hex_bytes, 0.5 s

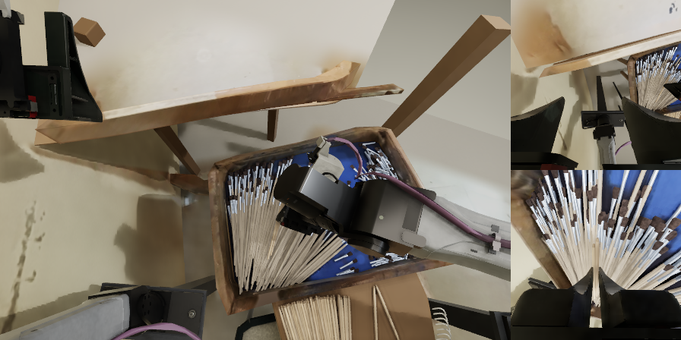R 42 522 86, -34 88 32, 87 42 -24, 8. L -257 258 180, 4 88 48, 100 0 -8, 87. Camera 577, -3 94 34, 100 3 0

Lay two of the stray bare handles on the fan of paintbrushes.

7F081F8D77F97FD806FFF800800800800800800000
